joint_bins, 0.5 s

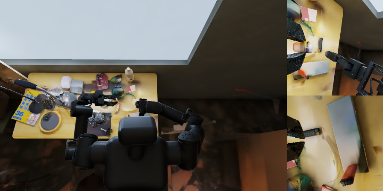R joints -34 -28 68 -102 72 -17 71, 380 0 94, 32 15 -94, 6 98 17, 7. L joints 4 25 6 -112 -14 19 -87, 374 173 201, 13 -77 -63, -98 -18 1, 22. Camera 7 -22 1380, 33 -1 -94, 0 -100 1

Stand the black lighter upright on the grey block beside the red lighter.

127 130 135 136 145 127 121 129 128 128 128 128 128 128 128 24
